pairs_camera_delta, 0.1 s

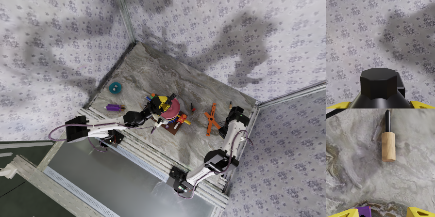R 426 176 834, 26 57 78, -85 52 -11, 32. L 19 -42 615, 80 -54 -26, 45 24 86, 38. Camera 942, 0 -23 -97

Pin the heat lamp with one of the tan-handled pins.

R: position x=-1 y=+8 z=-5 rotation rx=-3.1 ry=+0.4 rz=+0.0 grip=-1 | L: position x=+0 y=+0 z=+0 grip=-38
